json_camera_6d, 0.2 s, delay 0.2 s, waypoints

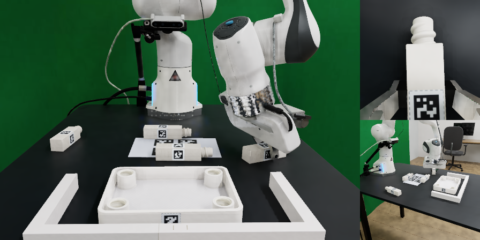R 193 62 703, 36 84 42, 39 27 -88, 30. Camera 279, 1 -96 -28
{"arm": {"position": [0.193, 0.062, 0.703], "rotation": [0.849, -0.476, 0.229, 0.390, 0.275, -0.879], "gripper": 0.030}}

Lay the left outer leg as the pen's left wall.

{"arm": {"position": [0.194, 0.043, 0.697], "rotation": [0.840, -0.490, 0.233, 0.394, 0.257, -0.882], "gripper": 0.000}}
